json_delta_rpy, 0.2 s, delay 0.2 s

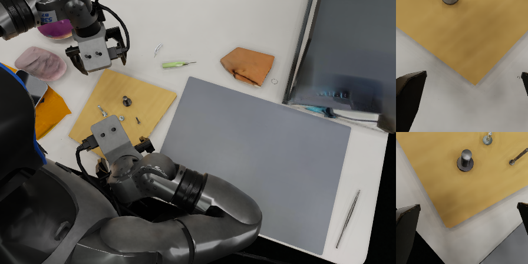R 138 11 68, 28 49 -82, 86 -51 -1, 80. L 278 153 65, -19 -20 -96, -73 68 1, 79. Camera 70 -200 749, 25 14 -96, 50 -87 0

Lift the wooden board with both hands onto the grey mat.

{"right": {"position": {"x": -2.4, "y": -0.9, "z": -9.5}}, "left": {"position": {"x": 1.5, "y": 1.0, "z": -10.0}, "grip": 0.98}}
